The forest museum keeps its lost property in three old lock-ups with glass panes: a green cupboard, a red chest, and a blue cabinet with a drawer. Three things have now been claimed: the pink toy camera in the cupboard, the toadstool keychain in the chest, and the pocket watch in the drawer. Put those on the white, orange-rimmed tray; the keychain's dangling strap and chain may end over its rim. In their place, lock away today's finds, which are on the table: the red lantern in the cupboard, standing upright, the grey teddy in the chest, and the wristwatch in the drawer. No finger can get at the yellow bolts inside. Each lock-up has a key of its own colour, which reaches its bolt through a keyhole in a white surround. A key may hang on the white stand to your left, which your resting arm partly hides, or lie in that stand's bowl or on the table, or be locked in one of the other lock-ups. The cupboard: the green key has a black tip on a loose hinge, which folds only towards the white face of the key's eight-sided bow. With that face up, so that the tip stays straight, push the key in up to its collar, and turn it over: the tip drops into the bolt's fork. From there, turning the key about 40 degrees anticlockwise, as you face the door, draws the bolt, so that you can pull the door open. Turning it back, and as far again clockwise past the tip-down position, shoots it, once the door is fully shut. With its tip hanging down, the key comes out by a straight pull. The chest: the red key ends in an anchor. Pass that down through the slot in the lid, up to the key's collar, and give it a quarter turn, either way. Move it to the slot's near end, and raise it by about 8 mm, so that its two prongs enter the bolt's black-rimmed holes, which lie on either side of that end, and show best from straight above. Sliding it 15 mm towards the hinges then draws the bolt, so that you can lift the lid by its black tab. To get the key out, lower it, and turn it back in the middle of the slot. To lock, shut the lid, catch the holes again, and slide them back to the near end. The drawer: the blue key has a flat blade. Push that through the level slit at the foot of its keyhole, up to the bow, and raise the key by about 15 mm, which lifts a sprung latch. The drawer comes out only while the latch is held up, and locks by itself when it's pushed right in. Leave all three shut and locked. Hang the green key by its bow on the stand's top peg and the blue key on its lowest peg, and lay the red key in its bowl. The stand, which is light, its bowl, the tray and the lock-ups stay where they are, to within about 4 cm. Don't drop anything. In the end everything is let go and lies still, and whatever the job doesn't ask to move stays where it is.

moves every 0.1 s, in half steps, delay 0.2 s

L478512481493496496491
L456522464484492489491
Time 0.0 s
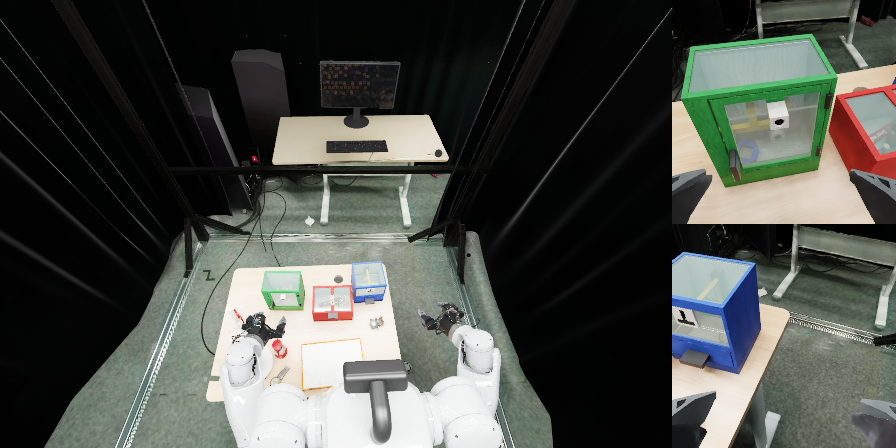C550 R586761361472557577594500534079e588749240 L437762353516558580598501480079e453748230

L442528456481490488495
L464516475489494495500
L464518473490494493490
L457524462484494489490
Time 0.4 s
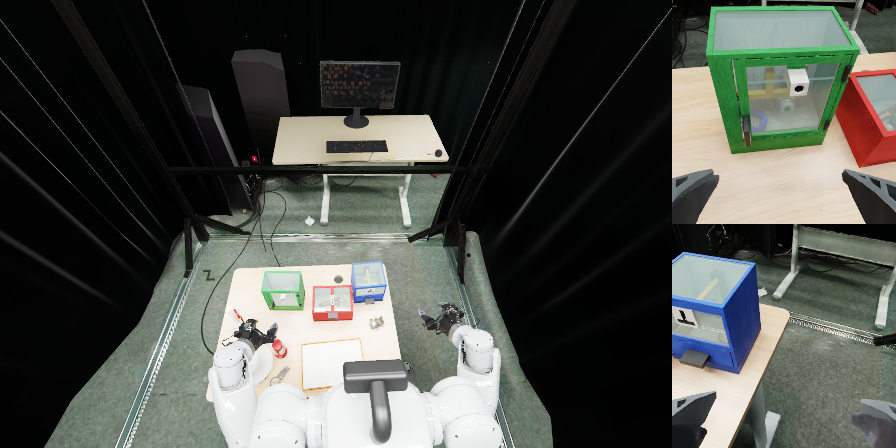C550 R586761361472557577594500534079e588749240 L429766347516564575599493485071e450747229

L440528456481490488495
L444528455479490488490
L444532455479488488490
L452528459480490490494
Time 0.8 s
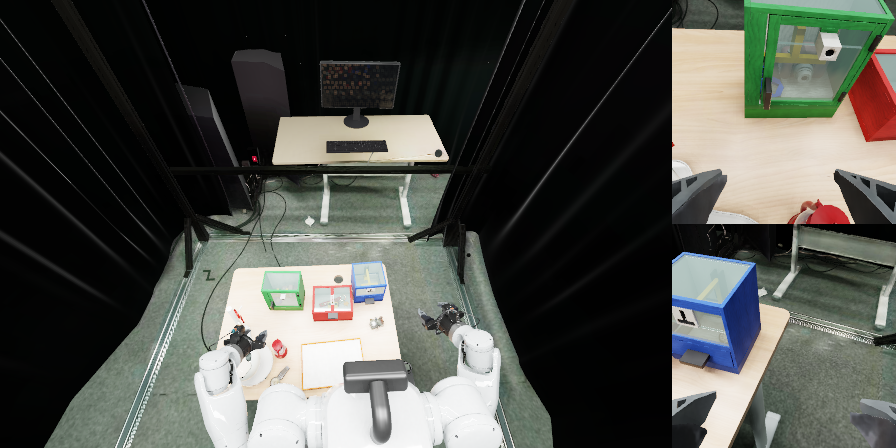C550 R586761361472557577594500534079e588749240 L421770339518571568598484491059e444743226

L450538450475490493490
L451542446472488490491
L462534458479490492495e450434486
L462536458477490493490
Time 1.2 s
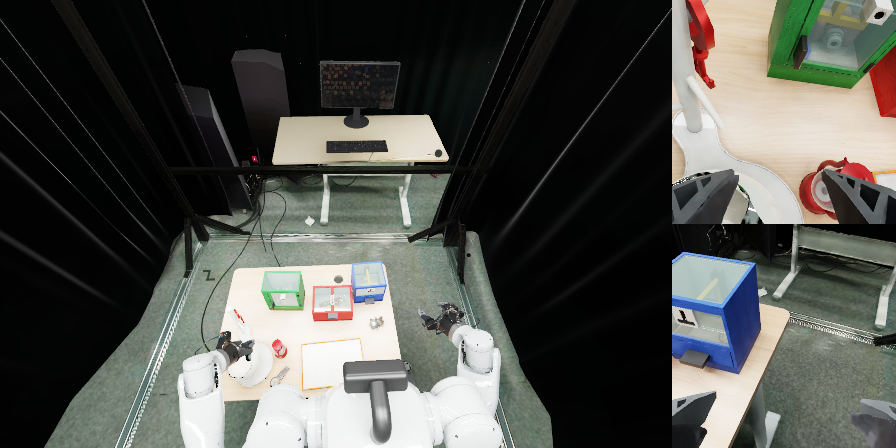C550 R586761361472557577594500534079e588749240 L411777330521579558596472503044e428727220

L463540454472486490491
L470528466480490496495
L476528468483492495490
L480528469481490493490e465450513
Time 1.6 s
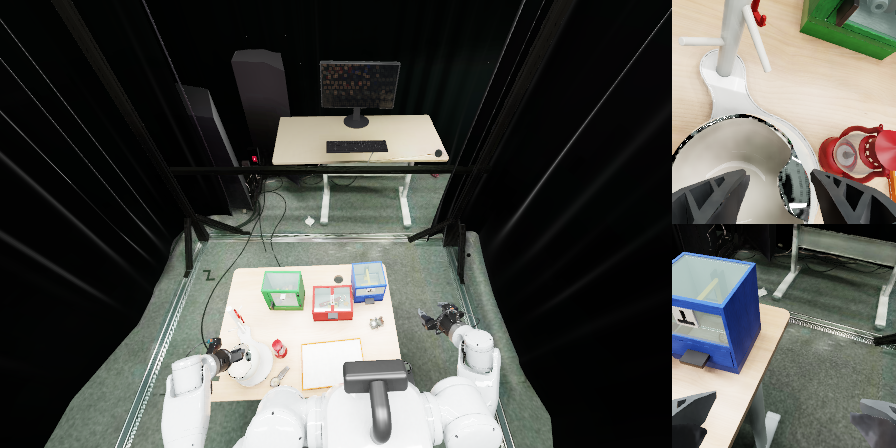C550 R586761361472557577594500534079e588749240 L405783323521585548594469514035e419716219

L476530468479490494495e465450515
L485518479487494496500
L486514483490496497491
L490516485490496497491e482472511
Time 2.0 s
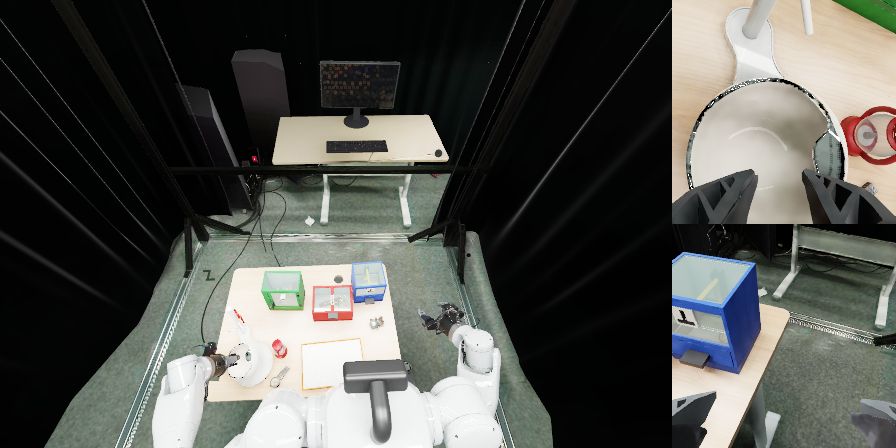C550 R586761361472557577594500534079e588749240 L401787318523589539591466524025e413708222

L490516485490494497495e480466513
L489514482490496499500
L489510487492496498500
L494508492494498498500
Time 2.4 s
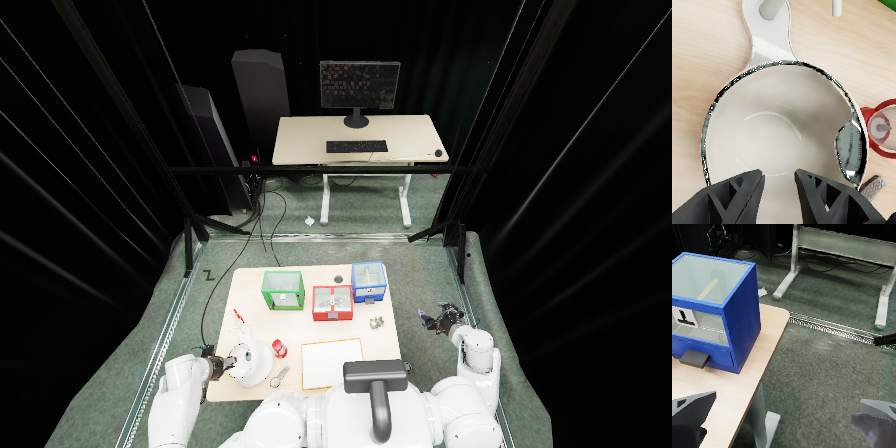C550 R586761361472557577594500534079e588749240 L399790315524591533589466530017e410703224

L494508492494498498500e483468514
L494506492494496498500e481464515
L489510487494498500500
L494506492
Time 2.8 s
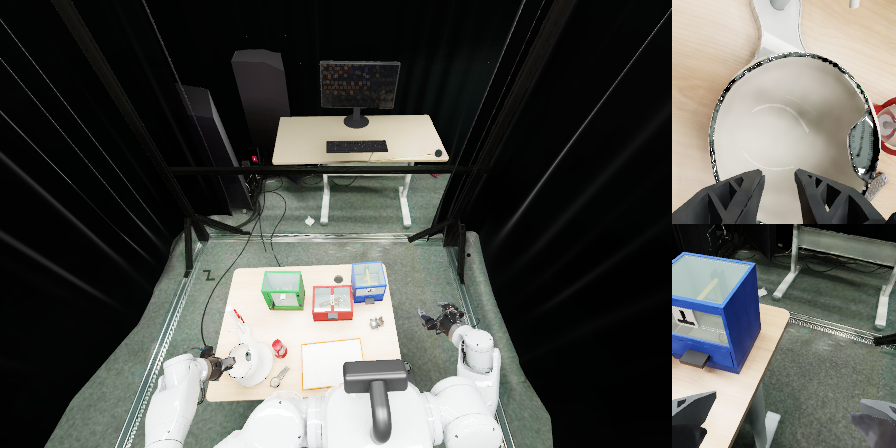C550 R586761361472557577594500534079e588749240 L399791314525592531588465532017e408701225

L499502498
hold
hold
hold
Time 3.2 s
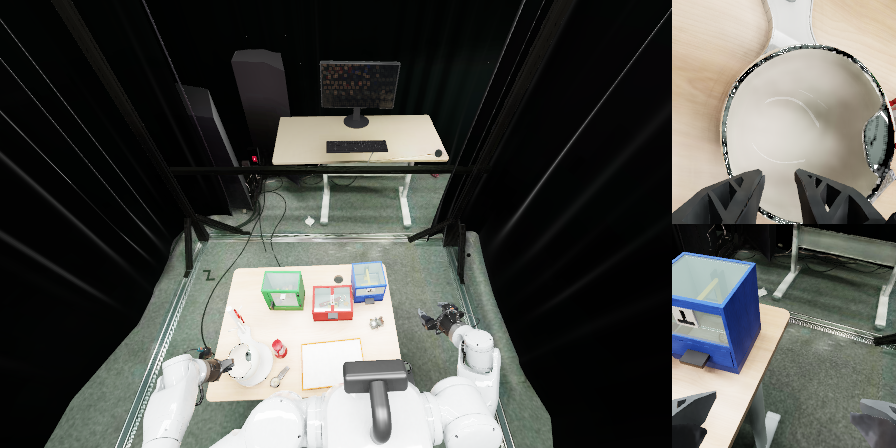C550 R586761361472557577594500534079e588749240 L398792313525592530588466533017e407698226

L500462508
L501424519500502500500
L508432536508514507500
L518464532509526511500
L528480531512530510508
L529484536514532510508
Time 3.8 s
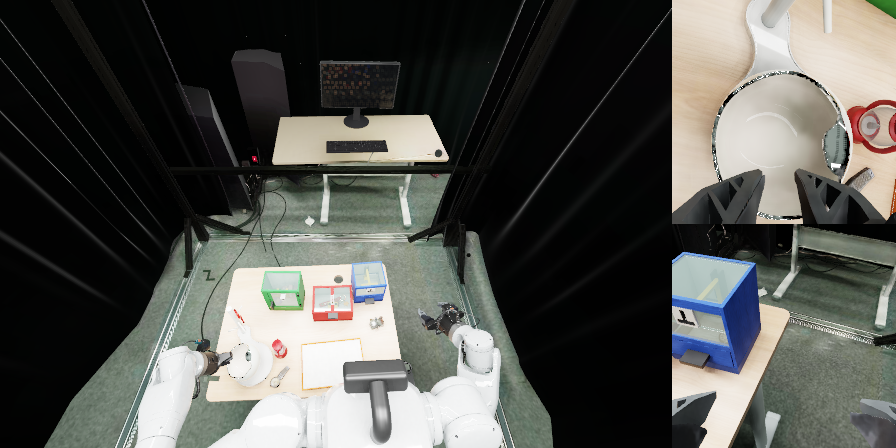C550 R586761361472557577594500534079e588749240 L399782317524592530591467527017e407695227

L532488534512532510509e494508513
L530490534512532510505e494514513
L533488537514532508507
L534488535512532508505
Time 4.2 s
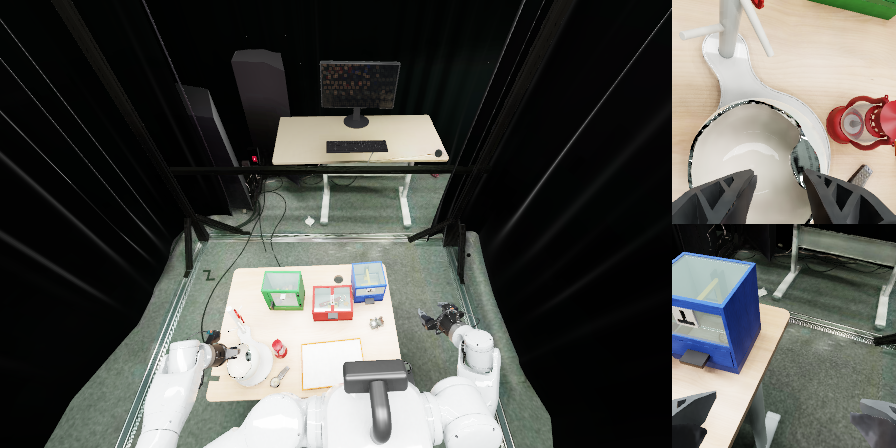C550 R586761361472557577594500534079e588749240 L404779323524591533596474503027e405694229

L532490532512532510507
L530490534514532510505e496514515
L530488532512532510507e496520515
L533486537514532508505
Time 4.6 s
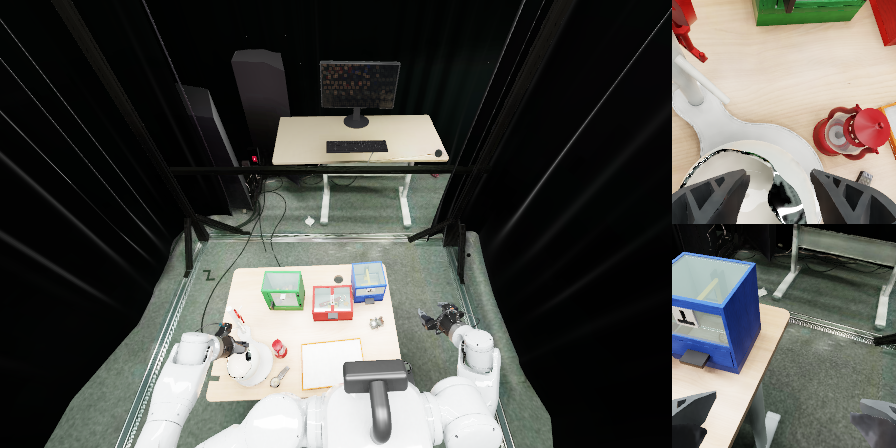C550 R586761361472557577594500534079e588749240 L410777330526590535596482478036e403693233

L530488534512530508507
L524494524508524507505
L519494520507520506500e497514512
L513496512503512503500e501520504
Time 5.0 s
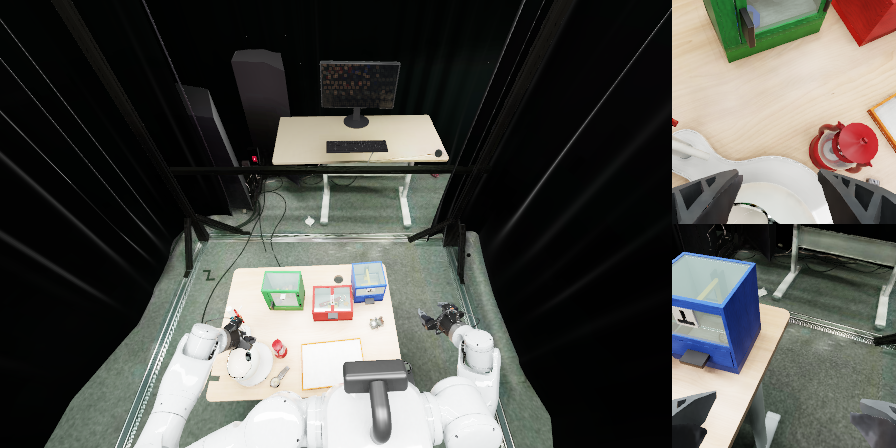C550 R586761361472557577594500534079e588749240 L415775337528588538589491456044e402695236

L513494514506508502505
L509496511505510504505
L512496510503510503500
L510496507503508503500
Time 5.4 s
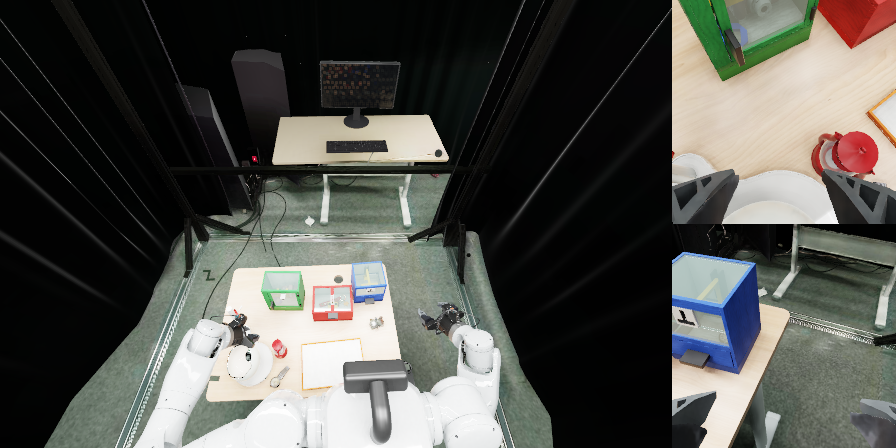C550 R586761361472557577594500534079e588749240 L418774340528588538585496447050e402697238

L508498507503508503500
L510498507502510501500
L510498507502510501500
L503500505e501510502
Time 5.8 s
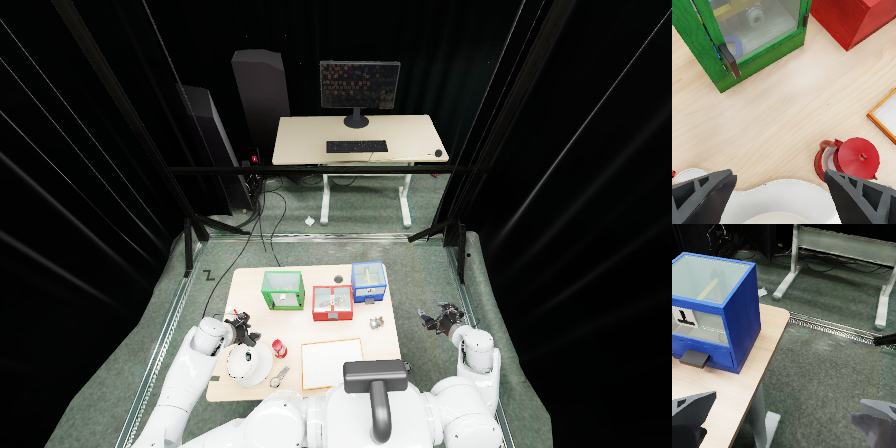C550 R586761361472557577594500534079e588749240 L419773342529587539582499442050e401696239

Le502512499
hold
hold
hold
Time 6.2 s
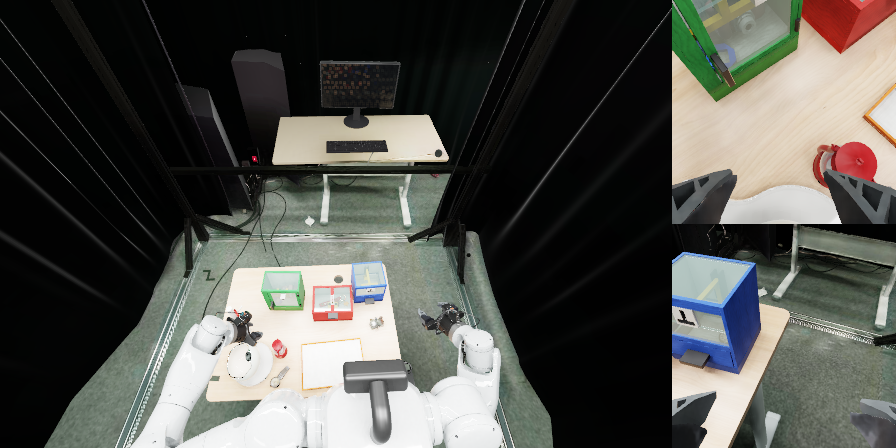C550 R586761361472557577594500534079e588749240 L421773343530587538580499439050e401698240

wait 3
Le509528492
Le516558488
L505496506e521568492
L504494507e524568495
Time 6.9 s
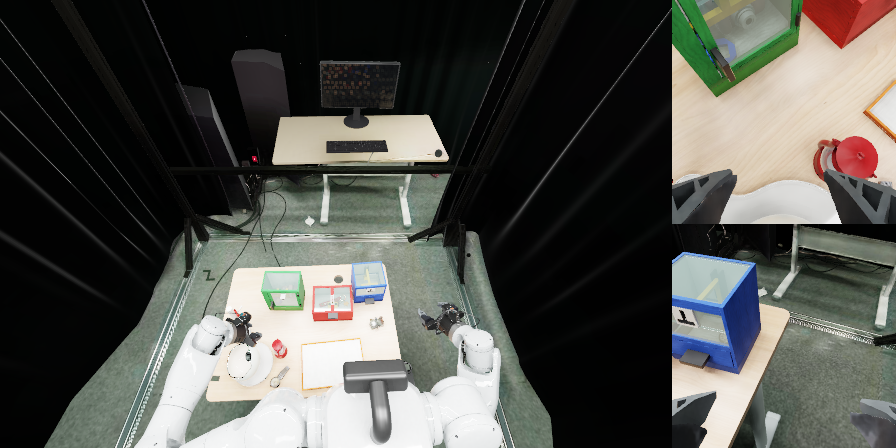C550 R586761361472557577594500534079e588749240 L420774341529588537580499440050e403703239

L504496507e527568500
L504496507e529566502
L504494507e531564507
L504494507e535564510
